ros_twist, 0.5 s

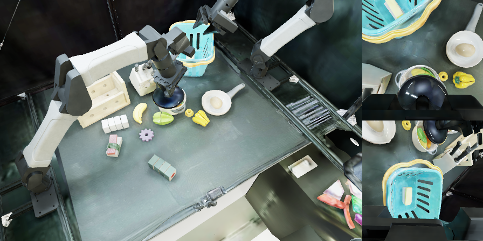R 201 -284 188, 17 56 -81, 44 70 57, 48. L 48 -41 108, 12 -32 -94, -94 -34 0, 24. Camera -477 229 781, 48 -30 -82, -53 -85 0

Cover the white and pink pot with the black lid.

right_twist: {linear: {x: 0.000, y: 0.000, z: 0.000}, angular: {x: 0.00, y: 0.00, z: 0.00}}
right_gripper: {position: 0.048}
left_twist: {linear: {x: 0.000, y: -0.001, z: -0.002}, angular: {x: 0.00, y: 0.00, z: -0.01}}
left_gripper: {position: 0.013}
